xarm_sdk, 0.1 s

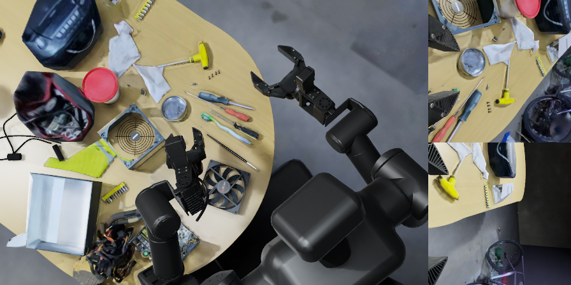R 473 -220 166, 94 16 -29, 16 -99 -1, 108. L 410 101 166, 64 -31 -70, -32 -94 11, 61. Camera 233 129 1409, 9 -7 -99, -57 -82 1
right.set_servo_cartesian([473.2, -219.9, 165.9, -177.2, -72.9, 6.7])
right.set_gripper_position(850)
left.set_servo_cartesian([410.3, 101.4, 166.1, 170.7, -44.6, -12.5])
left.set_gripper_position(483)

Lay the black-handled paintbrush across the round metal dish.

left.set_servo_cartesian([362.1, 84.6, 133.4, 172.5, -24.8, -3.9])
left.set_gripper_position(352)
